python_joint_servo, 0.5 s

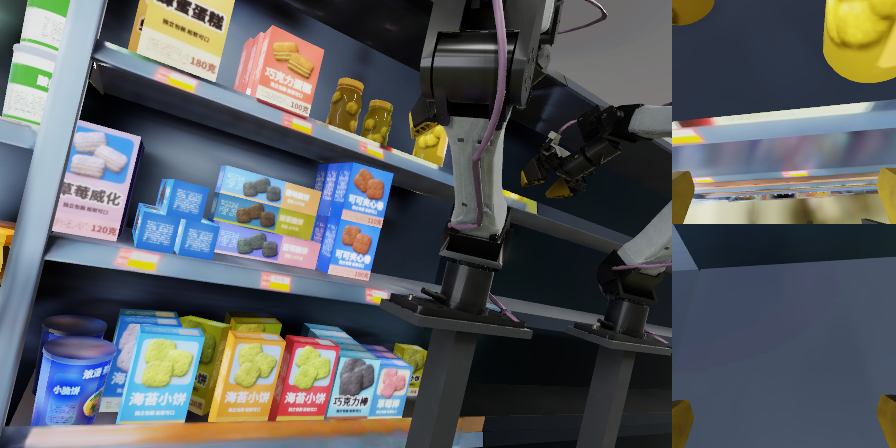R joints -19 53 65 -48 -15 -9, 277 -260 305, 82 0 -57, -2 -100 -2, 94. L joints -57 32 59 -84 -43 -38, 146 194 270, 79 4 -61, -4 -99 -11, 94. Camera -401 646 91, 88 -47 1, -46 -86 23
right.servo_j([-0.324, 0.931, 1.127, -0.833, -0.264, -0.163])
right.gripper.move(0.094)
left.servo_j([-0.988, 0.559, 1.036, -1.462, -0.756, -0.664])
left.gripper.move(0.094)

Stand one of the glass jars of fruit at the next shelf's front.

left.servo_j([-1.246, 0.640, 1.005, -1.228, -1.135, -0.759])
